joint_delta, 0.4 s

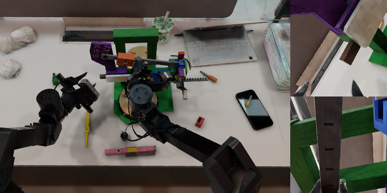R joints 47 123 84 39 39 103, 484 65 232, 99 16 -2, -6 23 -97, 18. L joints -1 100 36 54 20 52, 453 235 137, 91 -36 -20, -39 -59 -71, 41. Camera 17 -5 862, 48 4 -88, 11 -99 1

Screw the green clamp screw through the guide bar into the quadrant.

R500498501498499507486 L512549523458311224499
